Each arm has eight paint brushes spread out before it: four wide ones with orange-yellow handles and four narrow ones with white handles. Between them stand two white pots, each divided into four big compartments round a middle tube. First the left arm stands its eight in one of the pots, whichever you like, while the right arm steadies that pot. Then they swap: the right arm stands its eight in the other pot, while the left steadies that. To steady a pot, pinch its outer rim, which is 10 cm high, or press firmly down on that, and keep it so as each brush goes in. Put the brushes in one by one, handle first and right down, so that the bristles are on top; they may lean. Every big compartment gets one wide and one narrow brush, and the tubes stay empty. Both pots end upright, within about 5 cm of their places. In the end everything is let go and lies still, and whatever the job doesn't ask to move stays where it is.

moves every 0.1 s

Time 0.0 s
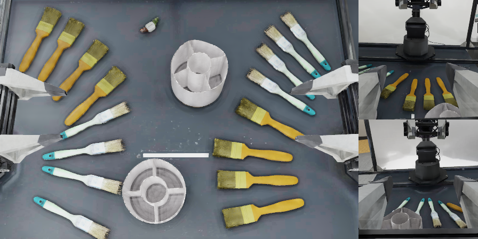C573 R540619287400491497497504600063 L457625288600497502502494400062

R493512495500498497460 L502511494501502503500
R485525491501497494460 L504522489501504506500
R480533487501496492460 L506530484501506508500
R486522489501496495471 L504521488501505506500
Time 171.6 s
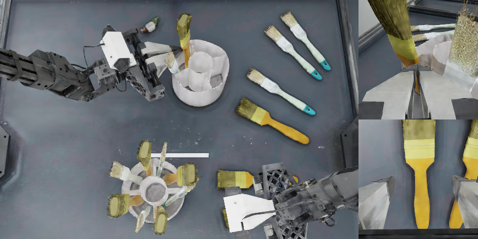C573 R542692259485599497480500598058 L499677340590512542542499409000

R492508496 L492527493497501509500
R491507496 L491527493497501509500
R491507497 L491527494497501509500
R491506497 L491527494497501509500
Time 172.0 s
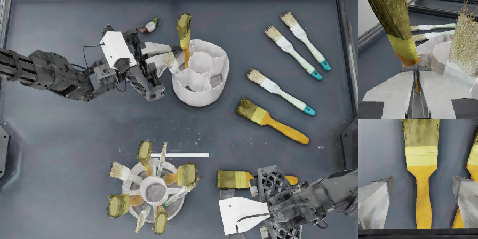C573 R541695258486599497480500598058 L499677340590512542542499409000

R492506497 L491527493497501509500
R492504497 L491527493497501509500
R494501498 L491527493497501509500
R495500498 L491527493497501509500
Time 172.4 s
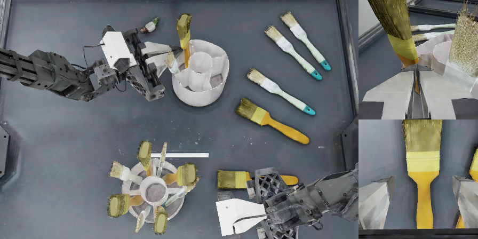C573 R540697257486599497480500598058 L499677340590512542542499409000

R495499499 L492527493497501509500
R496499499 L492527493497501509500
R496499499 L491527494497501509500
R495499499 L491527493497501509500
R496498499 L491527494497501508500
R497499499 L492527493497501509500
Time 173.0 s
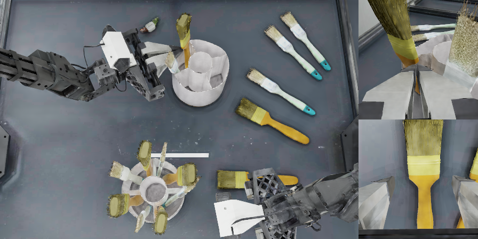C573 R539697257485599497480500598058 L499677340590512542542499409000

R499500500 L491527494497501509500
L491527493497501509500
L491527493497501509500
L491527493497501509500
R498508501501499497500 L491527493497501509500
R495516501502499495500 L491527494497501509500
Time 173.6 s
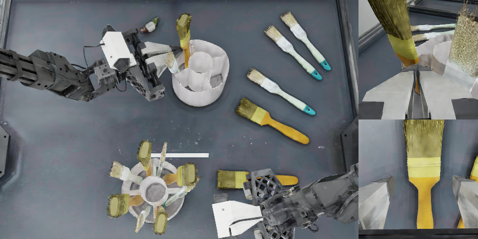C573 R539697257486599497480500598058 L499677340590512542542499409000

R494518500501499496500 L491527493497501509500
R494516500 L491527493497501509500
R495511501 L491527493497501509500
R496508501 L491527493497501509500
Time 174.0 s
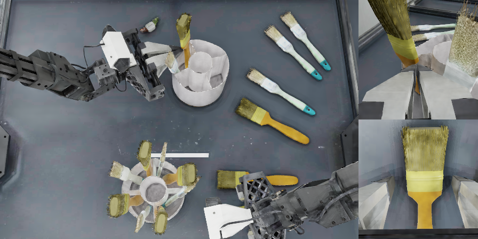C573 R537704256490599498478500598058 L499677340590512542542499409000

R497504500500500501460 L491527493497501509500
R498502501500500501460 L491527494497501509500
R499500501500500500460 L491527494497501509500
R500500502500500500464 L491527493497501509500
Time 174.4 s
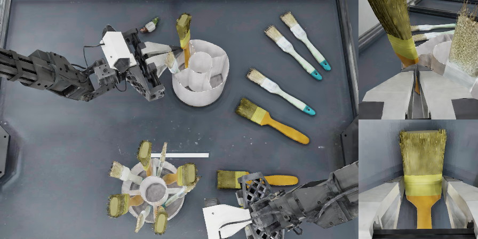C573 R537704256490599498478500598037 L499677340590512542542499409000

R500500502500500500464 L491527493497501509500
R499500502500501500464 L491527493497501509500
R507481507497500505490 L491527493497501509500
R514461512495500510490 L491527493497501509500
R509452523493504516490 L491527493497501509500
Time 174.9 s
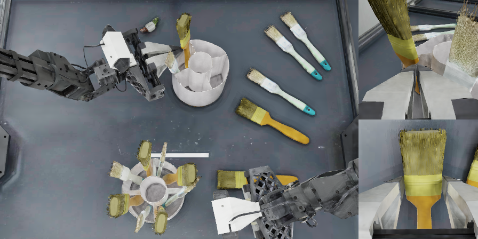C573 R538699258485599496478501598037 L499677340590512542542499409000

R501456530492507518490 L491527494497501509500
R495462534493509519490 L491527493497501509500
R493466536494510518490 L492527493497501508500
R492467535496509519490 L491527493497501509500
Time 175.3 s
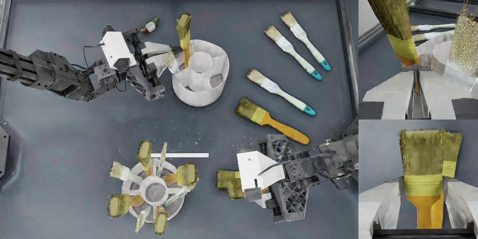C573 R536682270459591490488506599037 L499677340590512542542499409000

R491467535497509519490 L491527493497501509500
R491467535499509519490 L491527494497501509500
R491468535500509519490 L491527494497501509500
R491468535501509520490 L491527493497501509500
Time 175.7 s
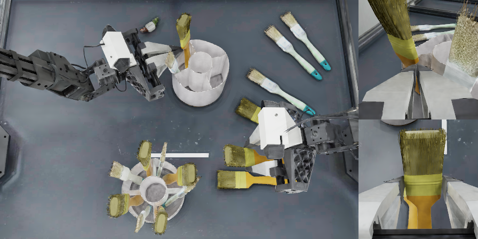C573 R531669283437577494498506600037 L499677340590512542542499409000

R490468535502509520490 L491527493497501509500
R490468536504509519490 L491527493497501509500
R490469535505509519490 L491527493497501509500
R490469535506508518490 L491527493497501509500
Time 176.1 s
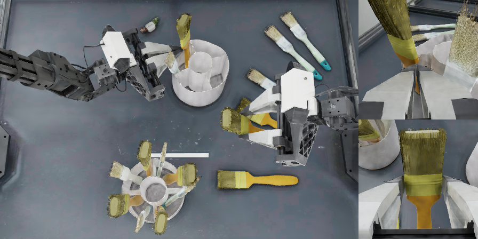C573 R527656295420560505508502600037 L499677340590512542542499409000

R490469534507508518490 L491527493497501509500
R487471534507509518490 L491527493497501509500
R485473533508509518490 L491527493497501509500
R481479529509508517490 L491527494497501509500
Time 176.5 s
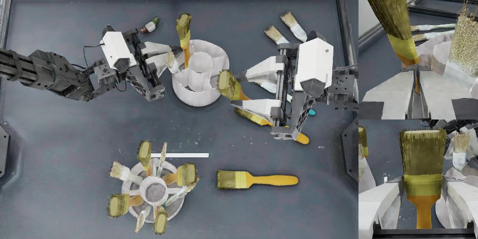C573 R522645307409539517516494599037 L499677340590512542542499409000

R485489519505508511490 L491527493497501509500
R482492519503508512490 L491527493497501509500
R486494512501505509490 L492527493497501508500
R479492514504505511490 L491527493497501509500
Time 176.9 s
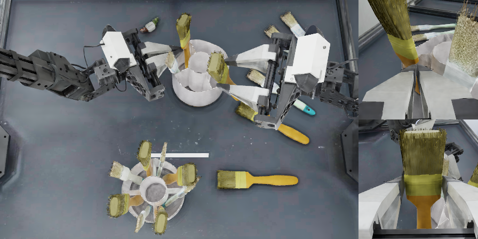C573 R516643313407526526524491597037 L500677340590512542542499409000

R474492516506505512490 L491527494497501509500
R474492516506505512490 L491527494497501509500
R477494512505504510490 L491527493497501509500
R480495509504504509490 L491527493497501509500
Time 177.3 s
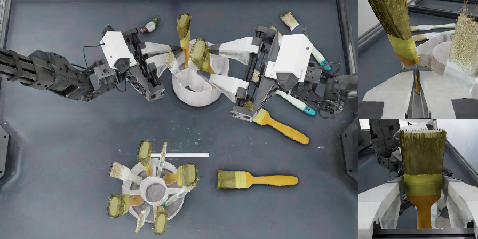C573 R508641318406513532531488594037 L500677340590512542542499409000

R483496506503503507490 L491527493497501509500
R485496503503502506490 L491527493497501509500
R487496502502501505490 L491527493497501509500
R489497501502501505490 L491527493497501509500
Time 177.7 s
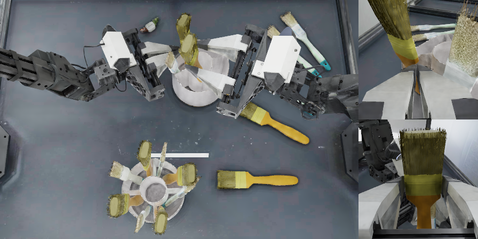C573 R504641321407506536535488593037 L500677340590512542542499409000

R490497501502501504490 L491527493497501509500
R490497501502500504490 L491527493497501509500
R490497500502500504490 L491527493497501509500
R493497500501500503490 L491527493497501509500
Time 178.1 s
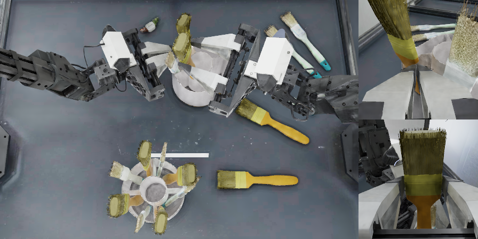C573 R501641322407502537536487592037 L499677340590512542542499409000

R496496500 L491527493497501509500
R498497499 L491527493497501509500
R498497498 L491527493497501509500
R498497498 L491527493497501509500
R498497499 L491527493497501509500
R499498498 L491527494497501509500
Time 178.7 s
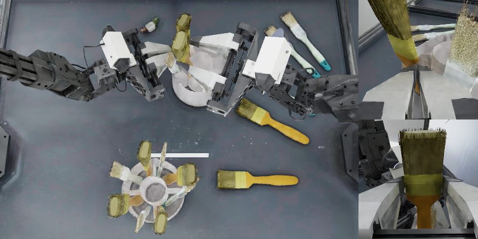C573 R501640322407501537536487592037 L499677340590512542542499409000

L491527493497501509500
R499500498 L491527493497501509500
L491527493497501509500
L492527493497501508500
L491527494497501509500
R500514501 L491527494497501509500
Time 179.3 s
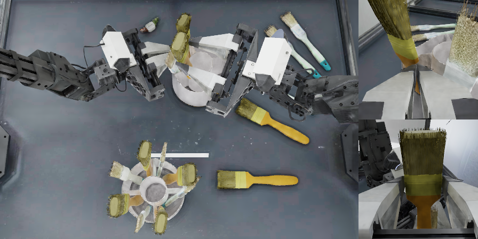C573 R500641321407501536536488592037 L500677340590512542542499409000

R500530501 L491527493497501509500
R502540502 L491527493497501509500
R504545502 L491527493497501509500
R505531502 L491527493497501509500
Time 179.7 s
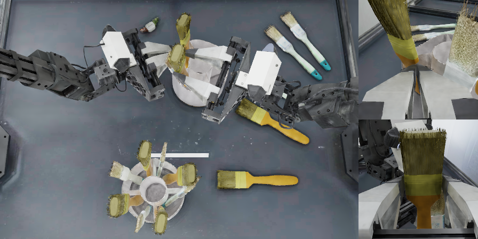C573 R499652321407499536536488593037 L500677340590512542542499409000

R505528503 L491527493497501509500
R506529503 L491527494497501509500
R505530502 L491527493497501509500
R505521500 L491527493497501509500
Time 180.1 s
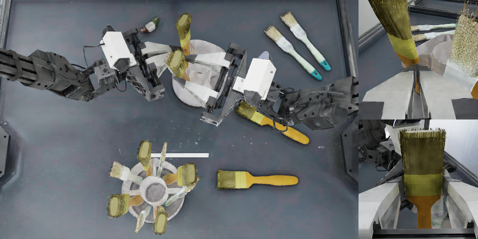C573 R499659323407499537537488592037 L500678340590512542542499409000

R505518500 L491527493497501509500
R506517500 L491527493497501509500
R506518500 L491527493497501509500
R505516500 L491527493497501509500
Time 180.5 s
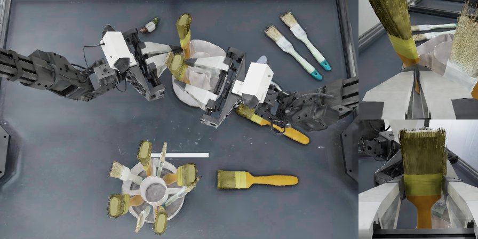C573 R500664323407499537537488592037 L499678340590512542542499409000

R505515500 L491527493497501509500
R506513500 L491527493497501509500
R506513500 L491527493497501509500
R505513500 L491527494497501509500
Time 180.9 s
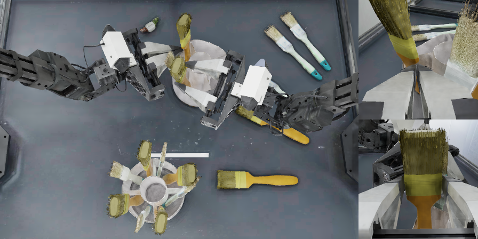C573 R500667323407499537537488592037 L499678340590512542542499409000

R505510500 L491527493497501509500
R505507499 L491527493497501509500
R505505499 L491527493497501509500
R505504500 L491527493497501509500
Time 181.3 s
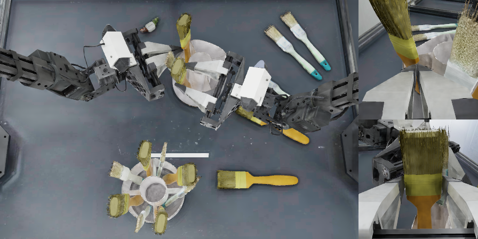C573 R500668323407499537536488592037 L499678340590512542542499409000

R505504499 L491527494497501509500
R505504499 L491527493497501509500
R504503499 L491527493497501508500
R503501500 L491527493497501509500
L491527493497501509500
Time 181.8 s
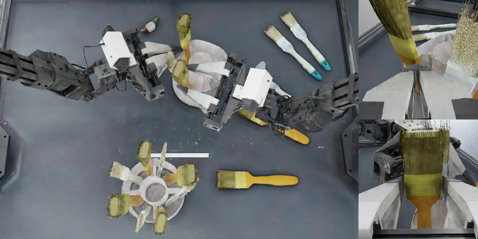C573 R501669323407501536536488593037 L499678340590512542542499409000

L491527493497501509500
L491527493497501509500
L491527493497501509500
R500498501500500501514 L491527493497501509500
R500498501500500501511 L491527493497501509500
R500499502500501501508 L491527494497501509500
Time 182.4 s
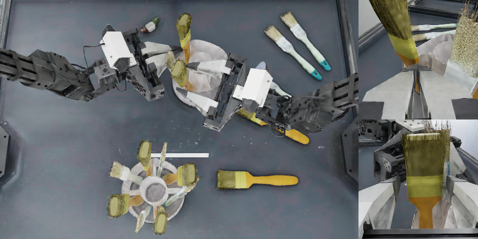C573 R501669322407501536536488593047 L499678340590512542542499409000

L491527494497501509500
L491527493497501509500
L491527493497501509500
R512498495500500498500 L491527493497501509500
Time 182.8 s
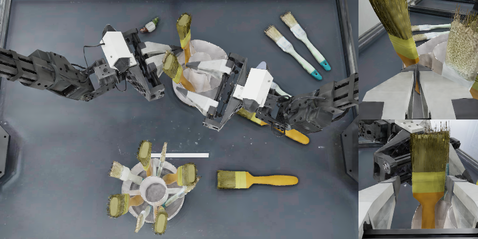C573 R501669323407500536536488592047 L499678340590512542542499409000

R525496490499499496500 L491527493497501509500
R529494487497498490500 L491527493497501509500
R527494486495496484500 L491527493497501509500
R524497486493496480500 L491527493497501509500
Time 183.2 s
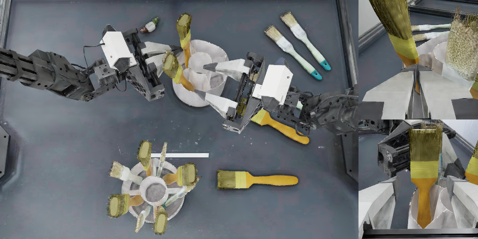C573 R511666320407514535533488594047 L499678340590512542542499409000

R524500488492496478500 L491527493497501509500
R524505492491497478500 L491527493497501509500
R525508496491498478500 L491527493497501509500
R526512501491500478500 L491527493497501509500
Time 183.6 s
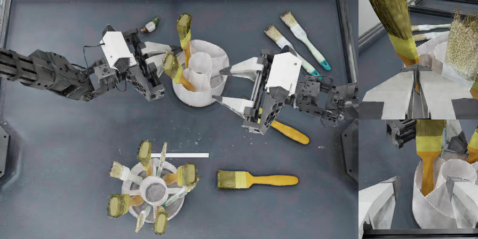C573 R519666317413540529527491596047 L499678340590512542542499409000

R526514502490501478500 L491527494497501509500
R524515504490503479500 L491527493497501509500
R522513506489504481500 L491527493497501508500
R519513507488504483500 L491527493497501509500
